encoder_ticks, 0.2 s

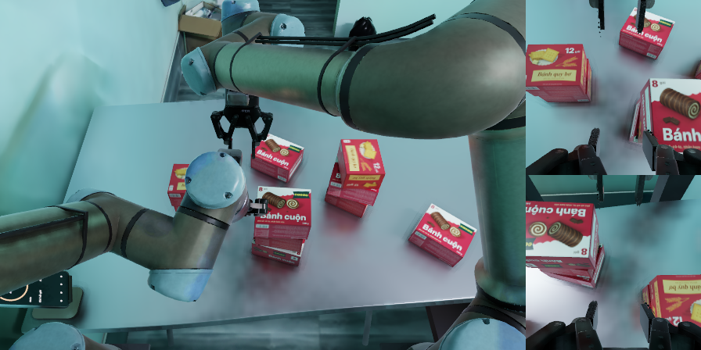R joints -49 -122 -83 -85 107 42, 480 51 203, -43 2 -90, 5 100 0, 48. L joints -113 -78 -148 -21 98 -198, 315 62 205, 42 -3 -91, -5 -100 0, 48. Camera -111 8 884, 61 -1 -79, 0 -100 0
1496,664,1109,1080,3263,2529,48,758,1159,367,1810,3168,-204,48

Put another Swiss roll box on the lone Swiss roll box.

1491,688,1078,1088,3264,2530,49,724,1149,381,1799,3184,-230,48
